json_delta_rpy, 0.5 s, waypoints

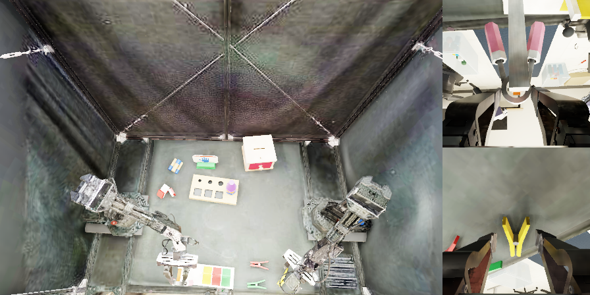R -230 -290 36, -27 25 -93, -70 -72 0, 48. L -274 174 155, -73 1 -69, -4 -100 3, 38. Camera -231 -4 1239, 44 2 -90, 3 -100 -1

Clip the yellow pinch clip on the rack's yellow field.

{"right": {"position": {"x": -0.1, "y": 0.0, "z": -0.1}, "rotation": {"roll": 0.0, "pitch": 0.0, "yaw": 0.1}, "grip": 0.92}, "left": {"position": {"x": 17.0, "y": -1.1, "z": -1.4}, "rotation": {"roll": 0.2, "pitch": -0.2, "yaw": -0.1}, "grip": 0.00}}
